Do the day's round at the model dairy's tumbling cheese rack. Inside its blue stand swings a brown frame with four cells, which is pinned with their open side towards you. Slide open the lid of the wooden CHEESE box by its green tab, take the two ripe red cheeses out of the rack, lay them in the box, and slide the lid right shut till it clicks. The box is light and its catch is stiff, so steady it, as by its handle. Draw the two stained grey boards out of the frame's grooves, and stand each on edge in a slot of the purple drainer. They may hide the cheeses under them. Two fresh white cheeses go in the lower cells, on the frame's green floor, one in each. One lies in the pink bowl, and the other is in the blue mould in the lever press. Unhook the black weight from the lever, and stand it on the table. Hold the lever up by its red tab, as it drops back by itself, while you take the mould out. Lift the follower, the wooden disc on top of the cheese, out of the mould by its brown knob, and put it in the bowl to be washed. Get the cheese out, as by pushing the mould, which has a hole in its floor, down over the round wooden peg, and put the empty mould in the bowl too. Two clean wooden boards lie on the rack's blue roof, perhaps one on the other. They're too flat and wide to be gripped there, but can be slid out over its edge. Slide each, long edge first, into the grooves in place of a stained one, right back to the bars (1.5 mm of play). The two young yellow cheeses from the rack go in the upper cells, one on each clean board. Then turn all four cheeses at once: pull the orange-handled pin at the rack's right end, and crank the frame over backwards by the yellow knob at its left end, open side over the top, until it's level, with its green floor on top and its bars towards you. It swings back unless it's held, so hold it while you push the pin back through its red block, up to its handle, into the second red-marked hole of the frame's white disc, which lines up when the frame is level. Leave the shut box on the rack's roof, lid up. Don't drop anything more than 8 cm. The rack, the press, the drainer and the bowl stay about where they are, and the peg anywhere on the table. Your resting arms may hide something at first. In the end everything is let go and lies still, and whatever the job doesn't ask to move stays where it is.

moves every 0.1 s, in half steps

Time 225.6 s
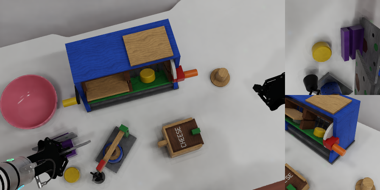C573 R567695316444574536553500585000e638591264 L456706280540584536462480590005e418589225

L445532508479500493496
L467532506485500495496
L482532505490502497496
L496530501
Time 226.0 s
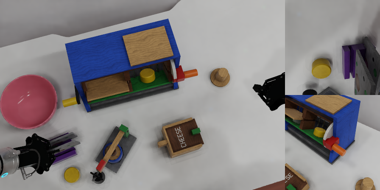C573 R567695316444574536553500585000e638591264 L449712282543586528461490592005e422595231

L499528497
L501516496
L500504500
hold
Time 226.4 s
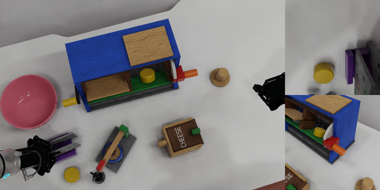C573 R567695316444574536553500585000e638591264 L449715281544586527461491592005e422597232

hold
L497500501501498504496
L497500501500498506496
L497500503
L496500501
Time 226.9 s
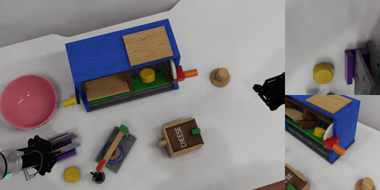C573 R567695316444574536553500585000e638591264 L449715281542587527461490591005e422596232

L498504499
L497506501
L497508501
L499510497
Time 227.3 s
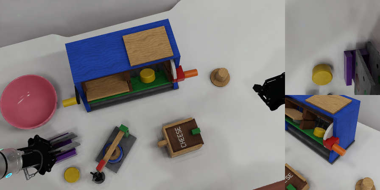C573 R567695316444574536553500585000e638591264 L449715281541587527461490591005e422597232

L499508496
L499506496
L501504498
L501504496
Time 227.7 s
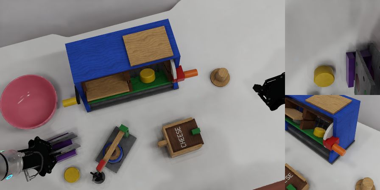C573 R567695316444574536553500585000e638591264 L449716280541587527461490591005e422598232

L501508498
L497514501
L499516502
L502516501
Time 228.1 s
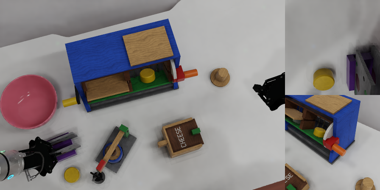C573 R567695316444574536553500585000e638591264 L449718281541587527461490591005e423599232

L502512501
L500506500
hold
hold
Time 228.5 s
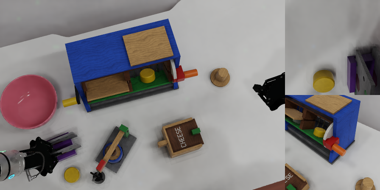C573 R567695316444574536553500585000e638592264 L449719281541587527461490591005e423601232

hold
R477504499502506501540 L501502498499500502514
R456508499502514501540 L501502498499500502512
R416516488501526504540 L495478496500500500509
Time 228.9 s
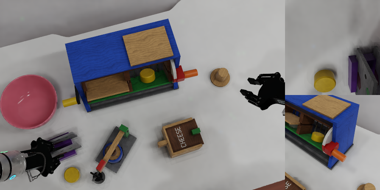C573 R560696317447573542560497580036e638600263 L449719280541587527461490591015e423599232

R392520489501536504520 L490454493
R371524478500538508507 L486444491506510508500
R365522483502540507500 L484444491512522514500
R357518487504540508500 L484462497520536523500
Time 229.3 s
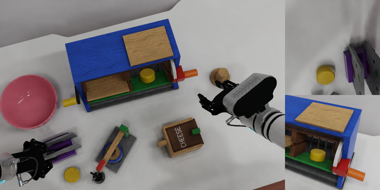C573 R538701316461571558581497559049e623635260 L447709278538588527473482595016e421590229

R354516492506538508500e311632500 L487478502526546531500
R369526503504536508500e320584498 L494484500526550531500
R384530516504532508500 L492484500526550531500
R413534523503526505500 L491484501526550529500
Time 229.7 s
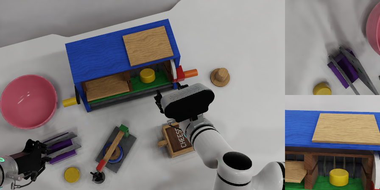C573 R517707319474568568593499537049e592653259 L446706278530590531511464593016e420584226

R434532523503518503500e402496513 L490486499526548529500
R457522518502512501500e433484525 L489488494526548531500
R469510513503506499500 L491486495526548531500
R482506505 L492486498526548529500
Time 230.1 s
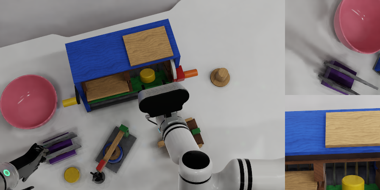C573 R508712323481567572597499526049e576651262 L444703278522589540557455569016e417582219

R490502499e490484524 L490486497526548529500
Re498480533 L491488495526548529500
R504496508 L491486495526550529500
R505498506 L492488493524548531500
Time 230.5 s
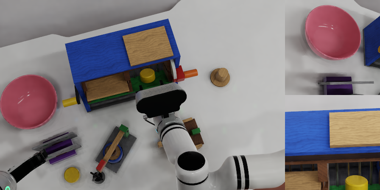C573 R507712323481567572597500526049e575649266 L443701277520585549586461532016e414584211

L491488495526548531500
Re496482526 L495486496526550529500
Re495478530 L490488493525548529500
R502496507 L491492489523544526500
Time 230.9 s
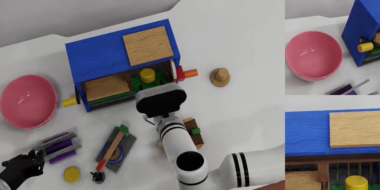C573 R507712323481567572596500526049e574647268 L441697278522578558598480490016e412589199

L491494489521540526500
L495500484515532519500e506552427
Re494480525 L499498489512526514500
Re494476527 L500500492508516509500
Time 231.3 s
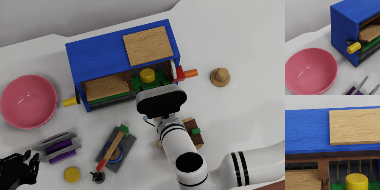C573 R507712322481567571597500526049e574646270 L440696276525575562594498465016e413599185

R503496505 L502500494506512506500
L503498499503506503500
hold
hold
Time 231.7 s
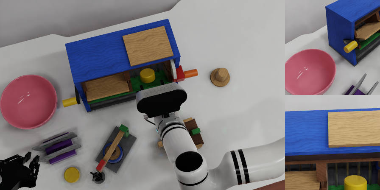C573 R507712323481567572597499526049e574645271 L440696276525574562593500462016e413601182

L501498503
L501498503
L501498503
hold
